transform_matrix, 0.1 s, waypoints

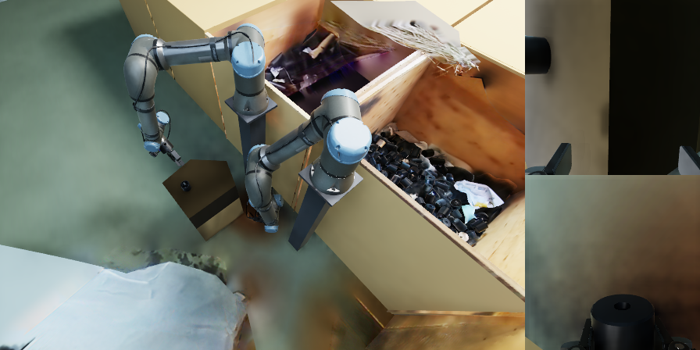R -50 7 90, 23 -21 -95, -50 81 -30, 47. L -340 502 434, 13 -74 -67, -11 66 -75, 88. Camera -449 -400 1674, 31 38 -87, 78 -63 0
right matrix: -0.836 -0.500 0.227 -0.050 -0.543 0.813 -0.209 0.007 -0.080 -0.298 -0.951 0.090; gripper: 0.047
left matrix: -0.986 -0.108 0.127 -0.340 -0.166 0.657 -0.735 0.502 -0.004 -0.746 -0.666 0.434; gripper: 0.088

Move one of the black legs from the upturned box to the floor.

right matrix: -0.851 -0.479 0.214 -0.011 -0.520 0.826 -0.219 -0.022 -0.072 -0.297 -0.952 0.060; gripper: 0.006
left matrix: -0.986 -0.108 0.128 -0.341 -0.167 0.660 -0.733 0.502 -0.005 -0.744 -0.668 0.434
